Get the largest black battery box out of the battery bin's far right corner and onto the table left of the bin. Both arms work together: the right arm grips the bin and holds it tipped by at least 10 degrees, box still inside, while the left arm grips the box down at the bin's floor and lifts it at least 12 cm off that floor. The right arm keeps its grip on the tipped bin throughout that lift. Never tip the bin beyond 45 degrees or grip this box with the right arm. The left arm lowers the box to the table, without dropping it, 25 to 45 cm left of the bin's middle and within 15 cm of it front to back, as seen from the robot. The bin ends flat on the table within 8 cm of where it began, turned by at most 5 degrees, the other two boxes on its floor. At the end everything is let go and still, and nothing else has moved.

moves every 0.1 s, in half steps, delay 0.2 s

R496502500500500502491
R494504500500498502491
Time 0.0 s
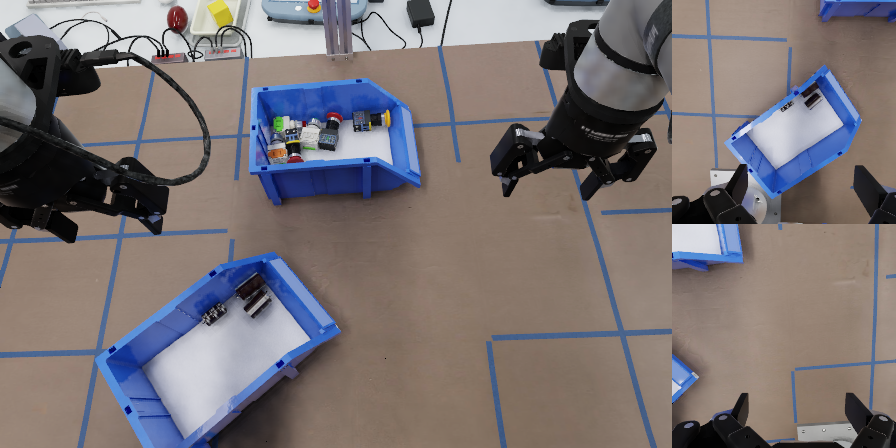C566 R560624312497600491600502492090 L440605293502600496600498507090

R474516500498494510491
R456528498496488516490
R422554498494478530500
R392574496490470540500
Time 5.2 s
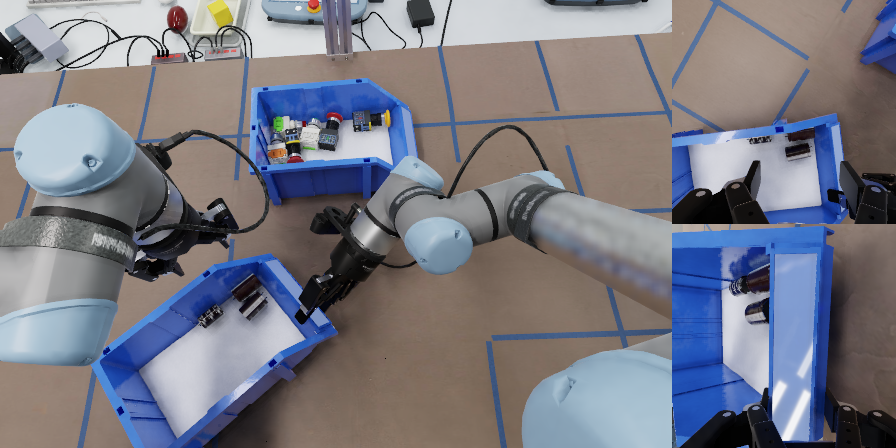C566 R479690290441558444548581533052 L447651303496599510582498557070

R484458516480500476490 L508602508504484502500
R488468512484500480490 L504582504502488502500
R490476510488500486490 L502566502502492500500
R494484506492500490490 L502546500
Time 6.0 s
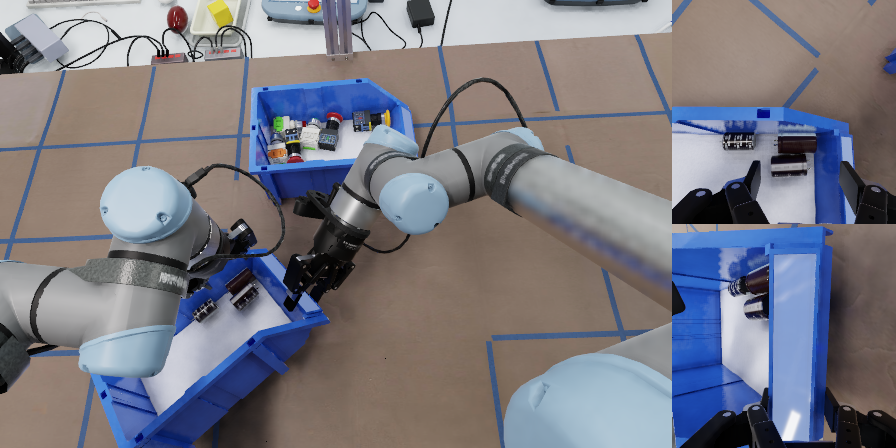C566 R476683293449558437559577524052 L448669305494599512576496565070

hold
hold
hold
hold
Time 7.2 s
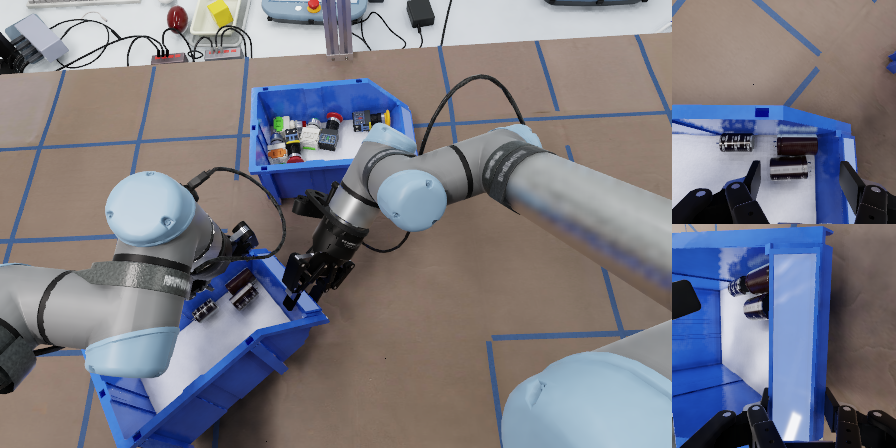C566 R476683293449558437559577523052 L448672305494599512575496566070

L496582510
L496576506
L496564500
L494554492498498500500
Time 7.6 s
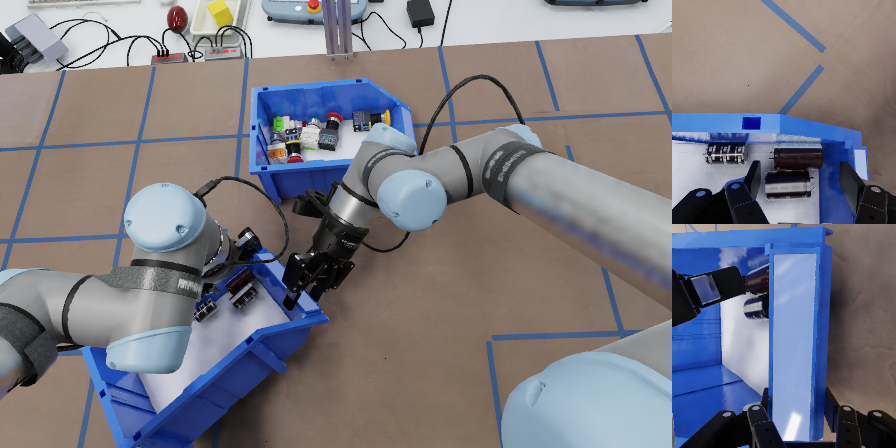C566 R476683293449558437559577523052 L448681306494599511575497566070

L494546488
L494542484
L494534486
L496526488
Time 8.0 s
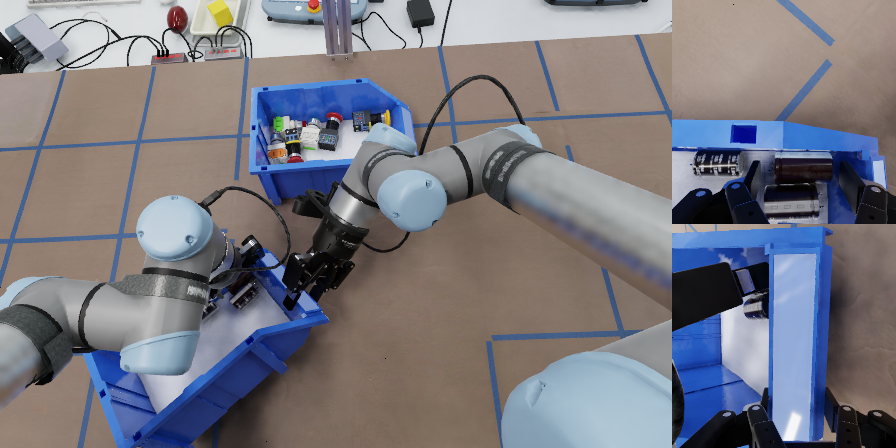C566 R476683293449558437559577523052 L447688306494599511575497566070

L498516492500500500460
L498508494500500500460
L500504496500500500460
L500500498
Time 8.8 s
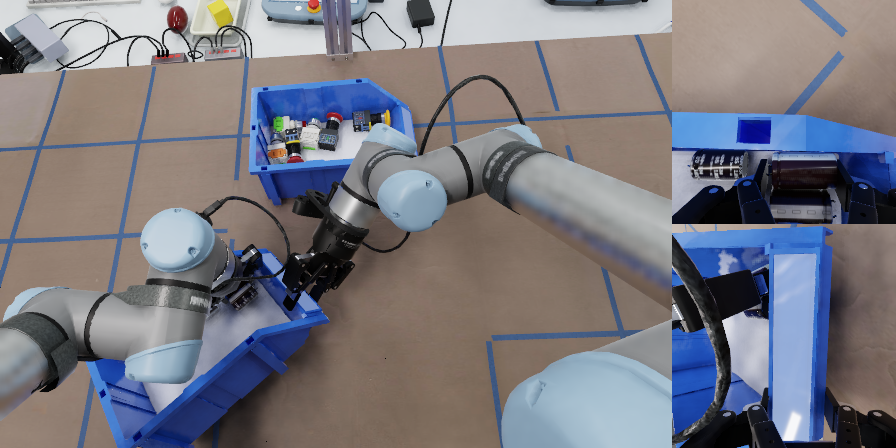C566 R476683293449558437559577523052 L447692304494599510575497566058

L500486500
L500474502
L500428502
L500386502
L500344502
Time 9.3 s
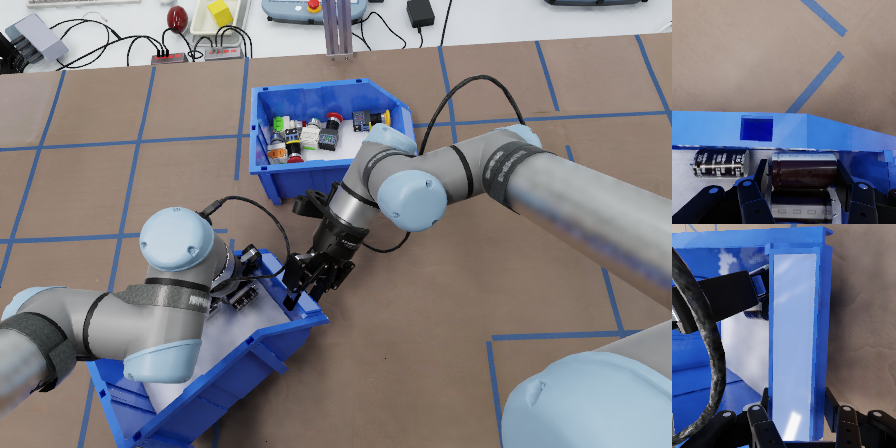C566 R476683293449558437559577523052 L447691304494599510575497566058

L500314502
L494302500
L488298498502498502490
L454334496504488506490
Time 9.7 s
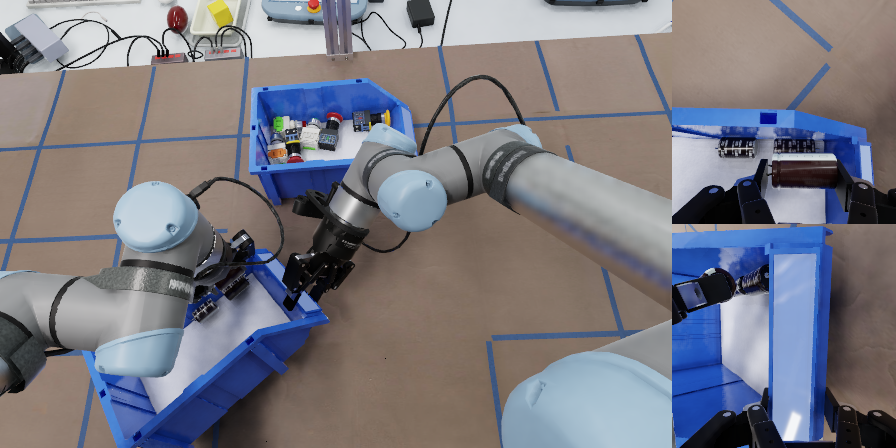C566 R476683293449558437559577523052 L447672304494599510575497566058

L422370494504478508490
L372416492506462512490
L332450492506448516490
R500504500502500502490 L300474490508438520490
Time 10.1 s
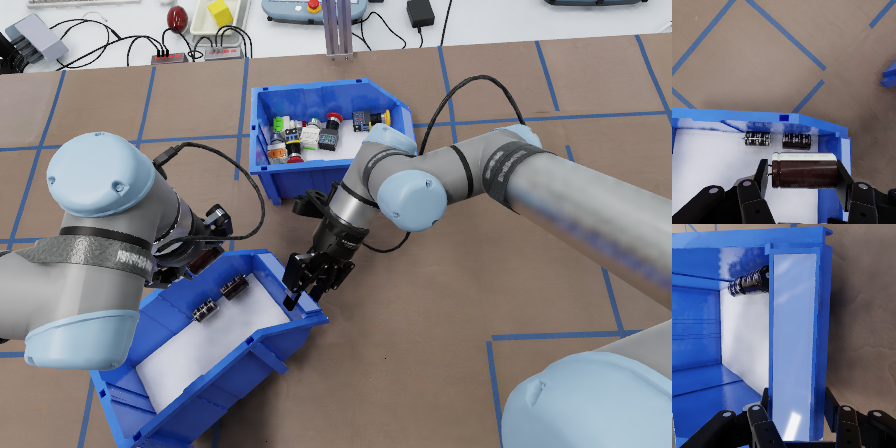C566 R476683293449558437559577523052 L440653304491599511571498571058

R502506498504500504490 L280488488508432522490
R506516494510500510490 L268496486508428524490
R510526490514500516490 L262498486508428524490
R514536488518500520490 L264510486508428524490
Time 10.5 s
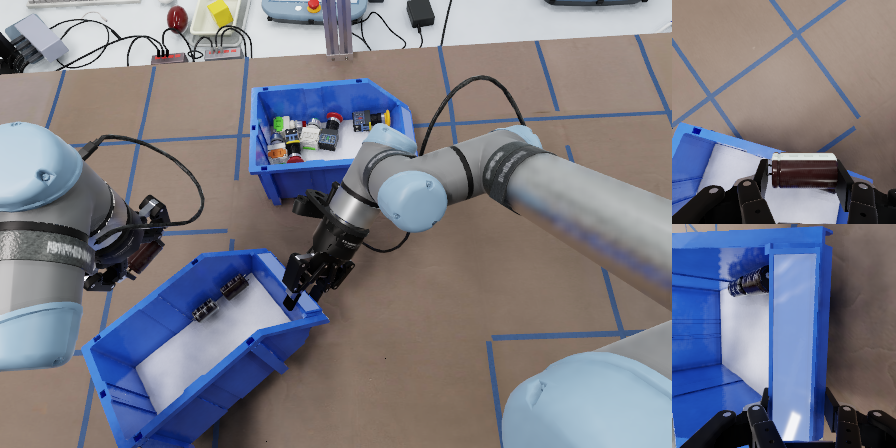C566 R476683293449558437559577524052 L420650303482598511553501585058

R516544486520500524490 L268524486508430522490
R516548486522500526490 L298558488508438520490
R514548486522500526490 L326590488506446516490
R512540488518500522490 L376624490504462512490
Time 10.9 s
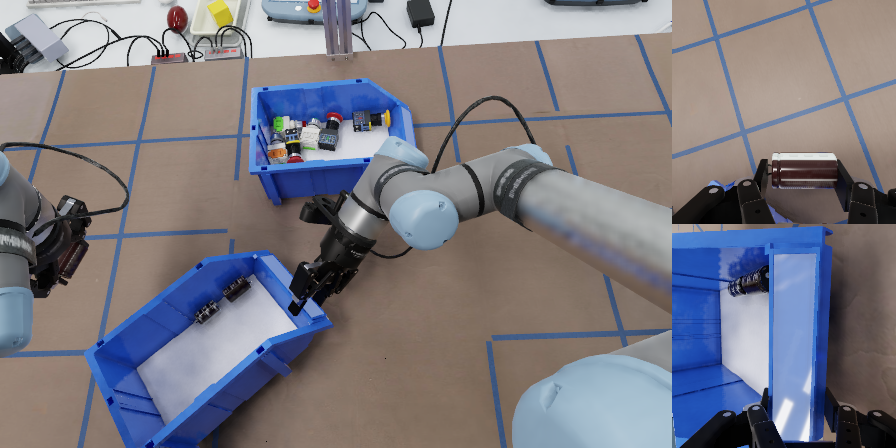C566 R478687292444559441553580529052 L391651302470595507526501597058

R508530490514500516490 L416648492502474508490
R506518494510500510529 L452664494502484506490
R502510496506500506529 L474672496500492504490
R502506498502500504529 L488676496
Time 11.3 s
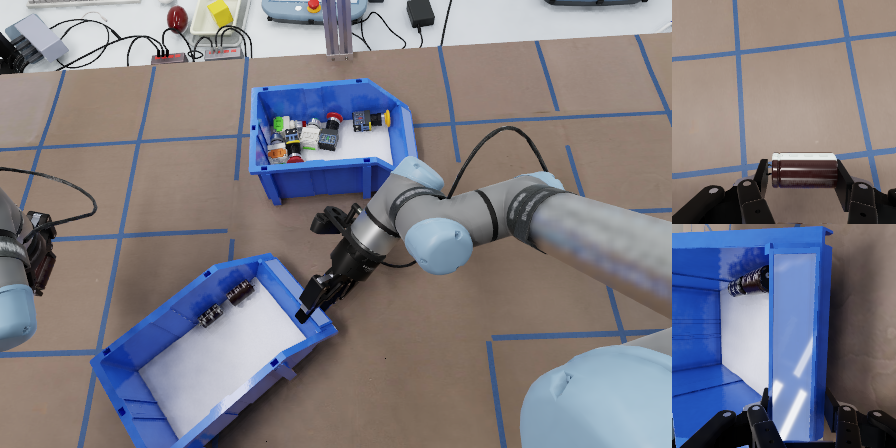C566 R479692290439558446545582536052 L374664301464593503508500600058

R500502498500500502529 L496678496
R500502500500500500523 L498664496
R500502498500500500506 L500648496
R506498504 L500612496
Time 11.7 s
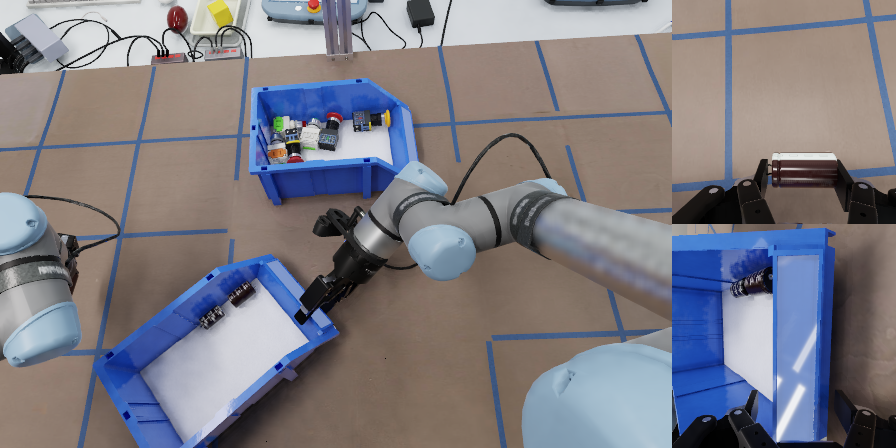C566 R479693290438557447544582537077 L372685301462593502506500600058

R512492508 L500582498
R528476522 L500550498
R542462536 L500530498
R554448548 L500516498
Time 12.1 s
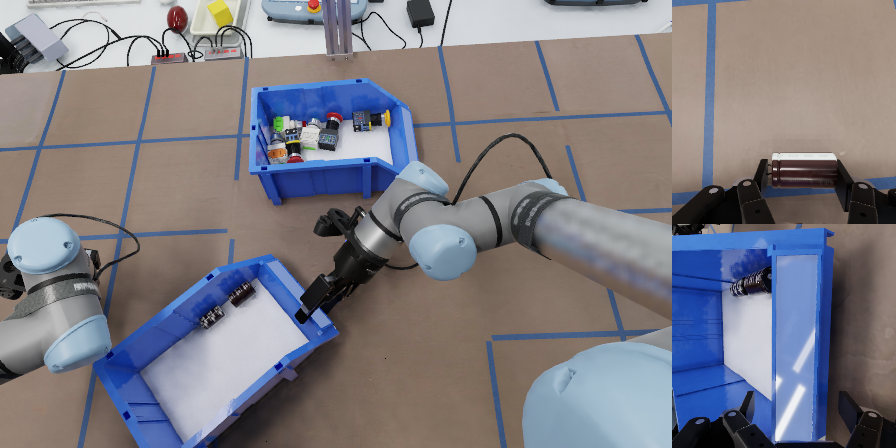C566 R480693290438557447543582537080 L372699301462593502506500600058

R560442554 L500508498
R554448548 L500504500
R544456540
R530470526
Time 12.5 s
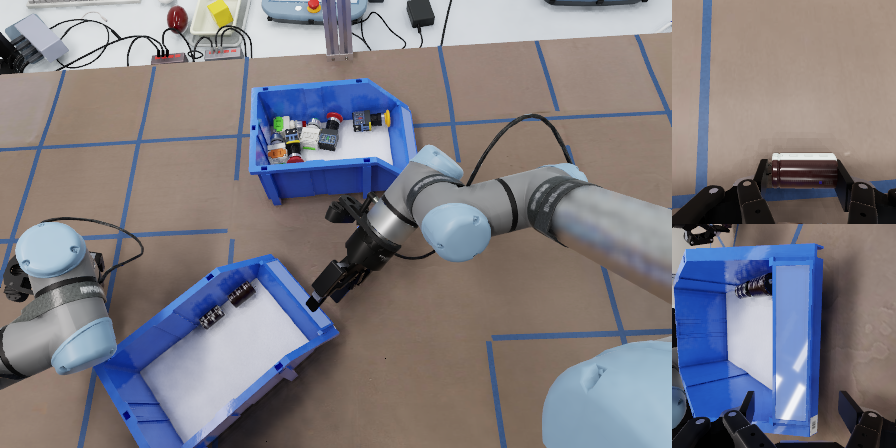C566 R486688295438557447543582537080 L372702300462593502506500600058

R518480516
R510488510
R506492506
R502494504
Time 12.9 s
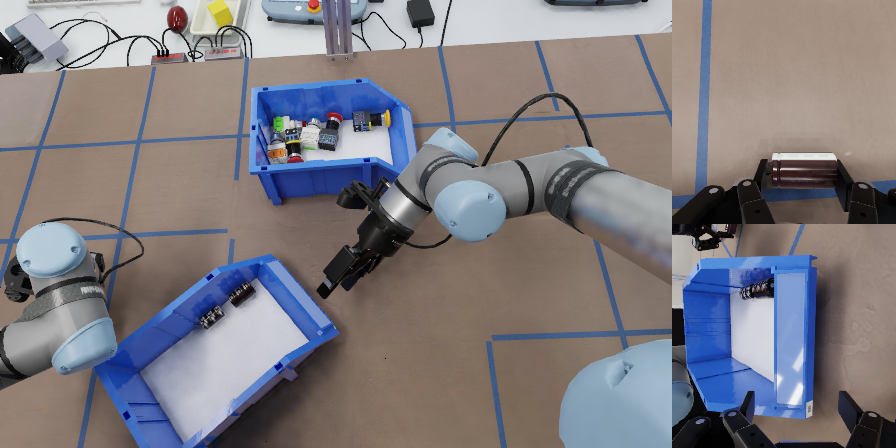C566 R490684299438557447543582537080 L372702300462593502506501600058

R502496502
hold
hold
hold
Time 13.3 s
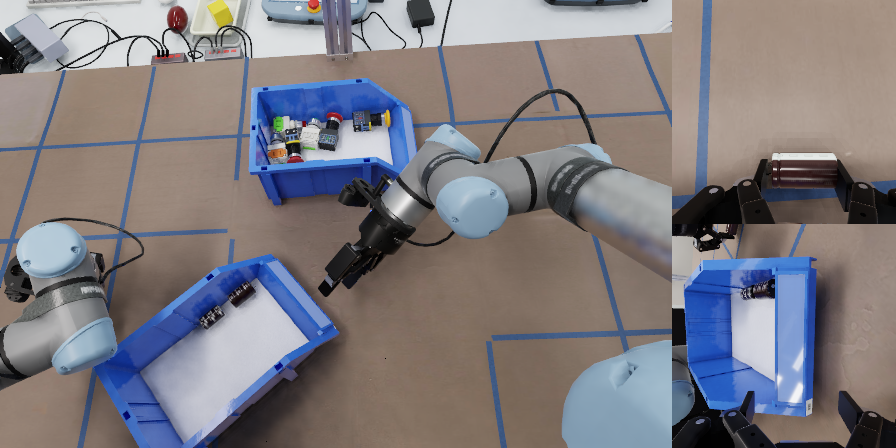C566 R490683299438557447544582537080 L372702300462593502505501600058

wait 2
L500502500
L500504500
L500506500
L500508500
L500510498
L502510498
L502510498
L502510498
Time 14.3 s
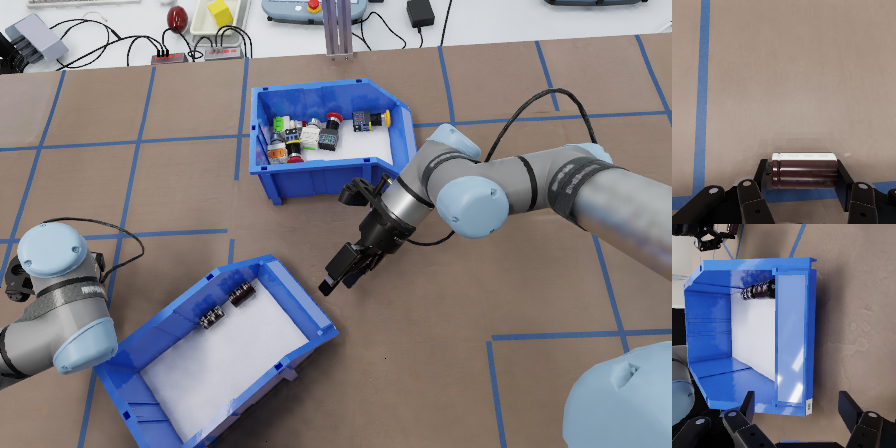C566 R490683299438558447544582538080 L372703301462593502505500600058

L502510498
L500500500
hold
hold
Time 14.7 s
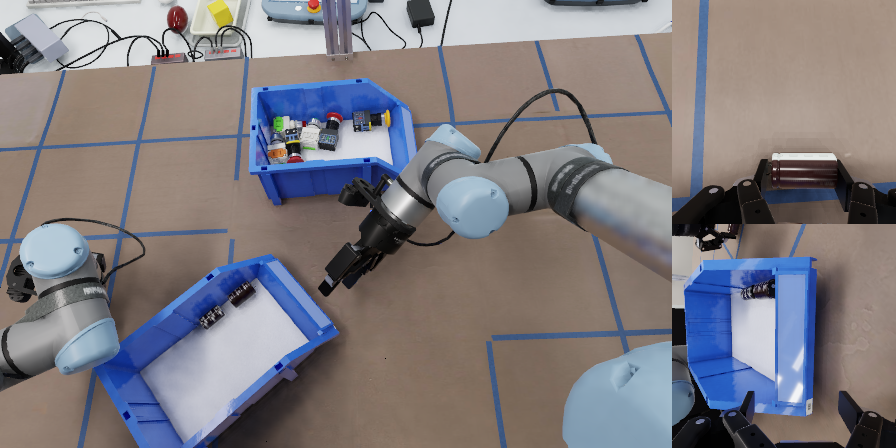C566 R490683299438557447544582537080 L372703301462592502506500600058

L502496498
L500494498
L500494498
L498496500
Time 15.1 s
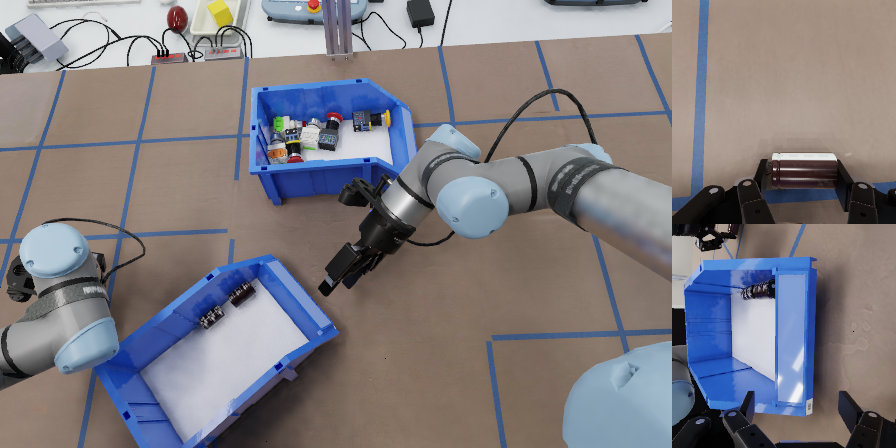C566 R490683299438557447544582537080 L372703301462593502506501600058

hold
hold
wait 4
L500500500500500500520
L500500500500500500520
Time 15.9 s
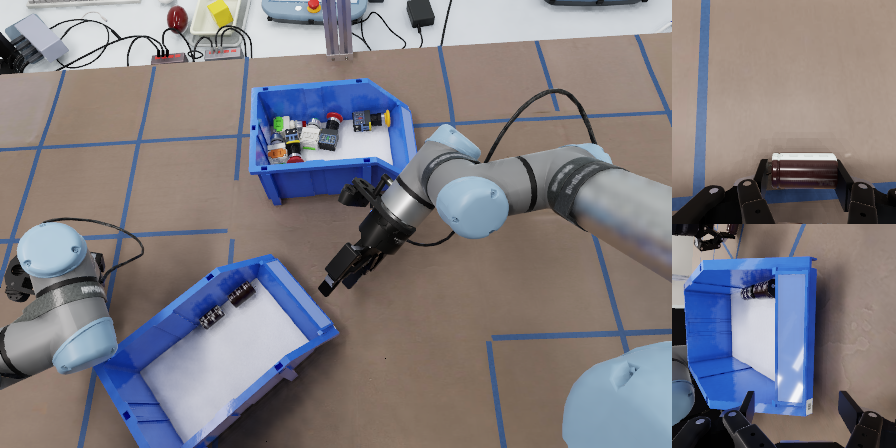C566 R490683299438557447544582537080 L372703301462593502506500600058

L500496500500500500520
L500494500500500500520
L500462500500500500520
L500430500500500500506
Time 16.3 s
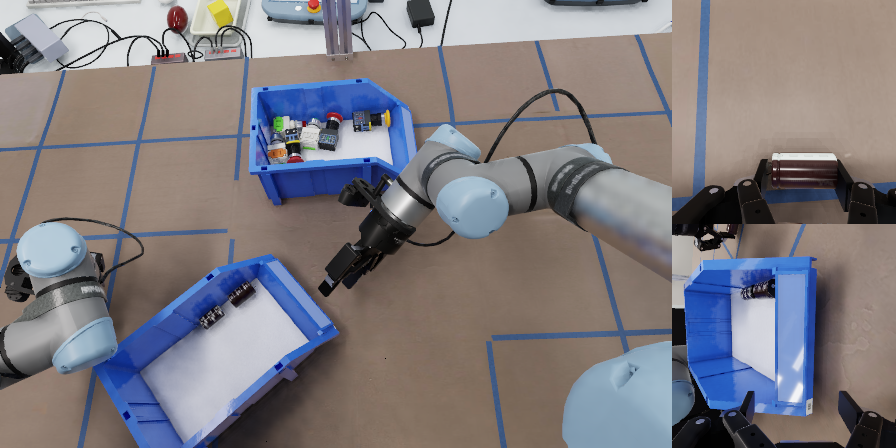C566 R490683299438557447544582537080 L372703301462593502505500600065

L500396500
L502370500
L502378498
L502392498
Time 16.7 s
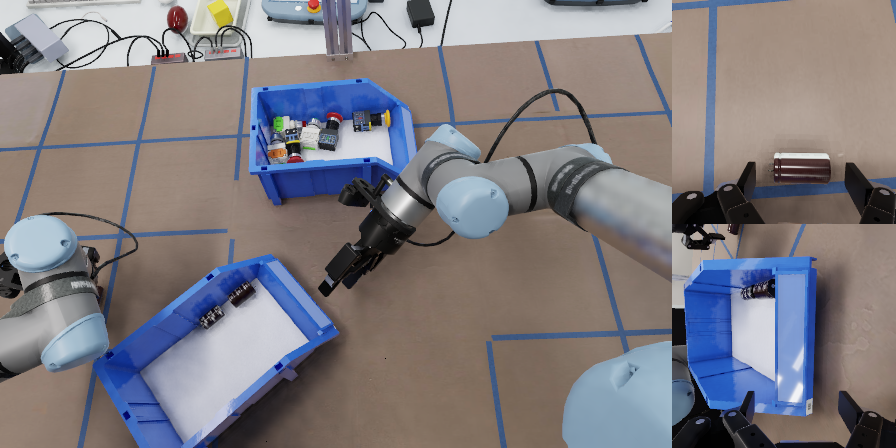C566 R490683299438557447544582537080 L372696301462593502505500600078

L502426498
L502454498
L502476498
L500488500
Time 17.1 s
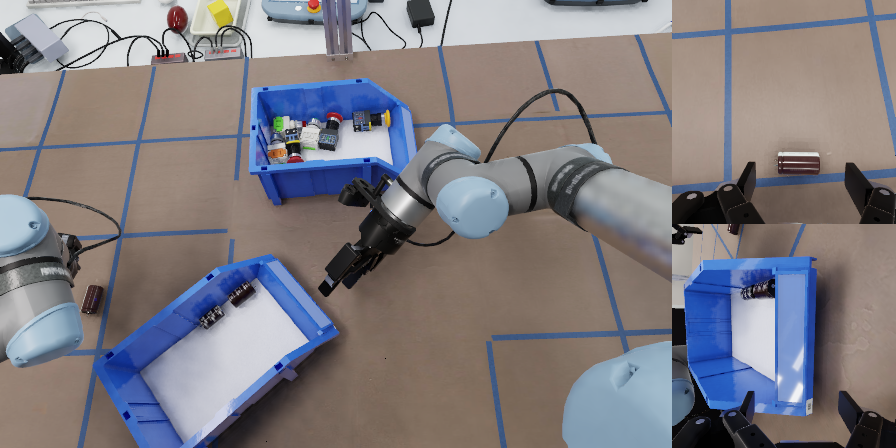C566 R490683299438557447544582537080 L372682301462593502505500600078

L500494500
hold
hold
hold
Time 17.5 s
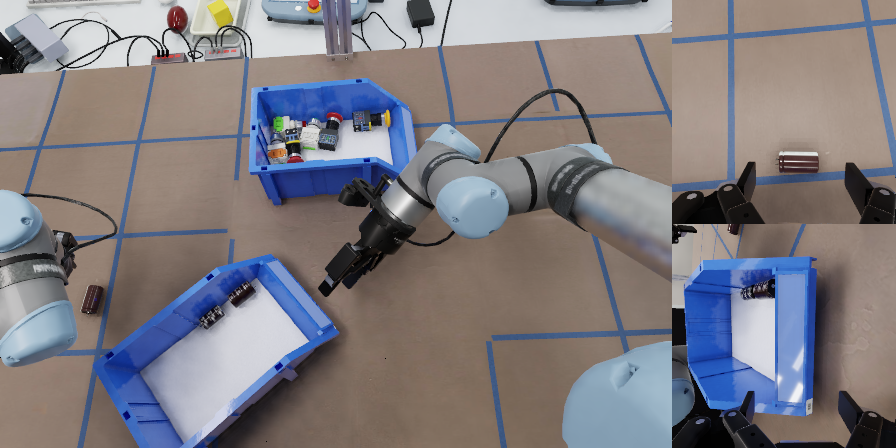C566 R490683299438557447544582537080 L372680301462593502505500600078

hold
hold
hold
hold
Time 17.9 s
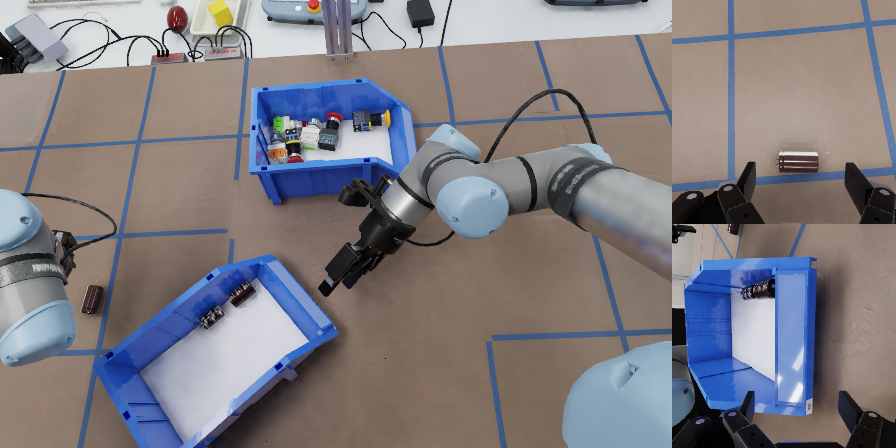C566 R490683299438557447544582537080 L372680301462593502505500600078

hold
hold
hold
hold
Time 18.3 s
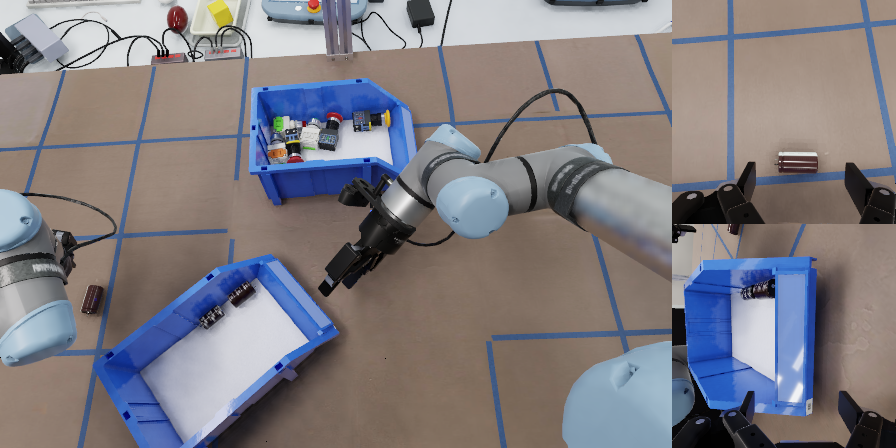C566 R490683299438557447544582537080 L372680301462593502505500600078

hold
hold
hold
hold
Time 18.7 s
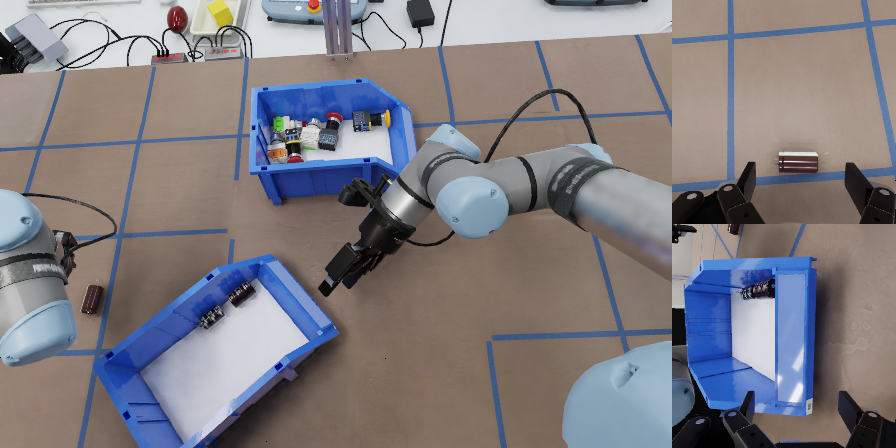C566 R490683299438557447544582537080 L372680301462593502505500600078

done
